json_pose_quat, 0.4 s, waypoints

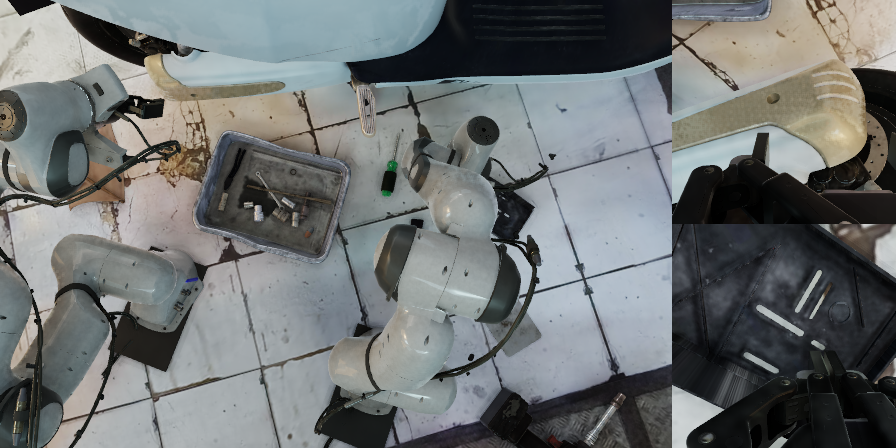R 530 -315 20, 0 0 -100, -29 96 0, 7. L 348 367 394, 48 -1 -88, -3 100 -2, 88. Camera 118 -171 1338, 13 8 -99, 35 -94 -3
{"right": {"position": [0.530, -0.315, 0.020], "rotation": [0.001, 0.146, -0.989, -0.002], "gripper": 0.007}, "left": {"position": [0.348, 0.367, 0.394], "rotation": [0.250, -0.015, 0.968, -0.007], "gripper": 0.088}}

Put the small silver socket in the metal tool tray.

{"right": {"position": [0.524, -0.312, 0.050], "gripper": 0.000}}
